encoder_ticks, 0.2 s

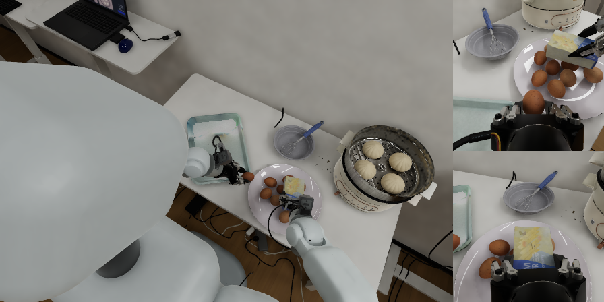R joints -17 21 -54 111 79 -13 27, 484 -212 95, 66 25 -71, 36 -93 0, 72. L joints 16 -51 51 -108 -72 34 -30, 452 -24 90, 46 -46 -76, -71 -71 0, 40. Camera 31 -186 1071, 42 26 -87, 53 -85 0
1853,2292,1438,3315,2950,1905,2351,72,2234,1471,2629,818,1230,2434,1711,40

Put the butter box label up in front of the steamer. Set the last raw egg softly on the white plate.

1831,2203,1440,3314,2971,1959,2322,61,2256,1369,2641,815,1173,2433,1546,30
